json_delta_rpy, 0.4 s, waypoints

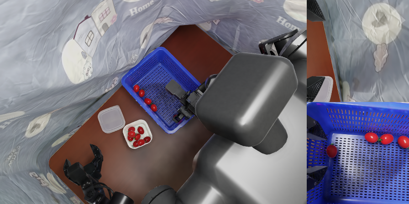R 176 -68 93, 10 9 -99, 1 -100 -9, 54. L 372 342 174, 79 -20 -58, -24 -97 1, 103. Camera 122 172 1273, 15 -16 -98, -73 -68 0

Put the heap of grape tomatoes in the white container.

{"right": {"position": {"x": 7.6, "y": 11.6, "z": -64.9}, "rotation": {"roll": -0.1, "pitch": -0.1, "yaw": 0.0}}}
